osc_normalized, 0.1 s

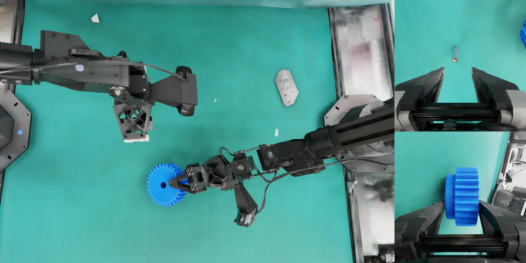R -126 -2 57, -22 84 -50, -13 48 87, 47. L 26 89 107, 0 0 -100, -100 -6 1, 40. Camera -127 -8 691, 18 -5 -98, 0 -100 5

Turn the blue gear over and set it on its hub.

[0.000, 0.000, 0.000, 0.000, 0.000, 0.000, 0.80, 0.000, 0.000, 0.000, 0.000, 0.000, 0.000, -0.22]
